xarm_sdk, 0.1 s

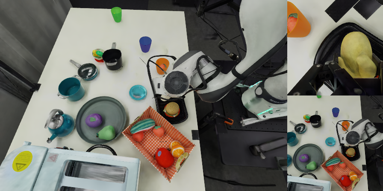R 422 -46 77, -13 -45 -88, -71 67 -23, 57. Camera 551 340 746, 2 -45 -89, -100 -5 0
arm.set_servo_cartesian([422.4, -46.2, 76.7, -165.2, -23.9, -139.3])
arm.set_gripper_position(547)

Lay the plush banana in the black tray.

arm.set_servo_cartesian([425.6, -48.5, 65.8, -163.7, -23.2, -139.4])
arm.set_gripper_position(170)
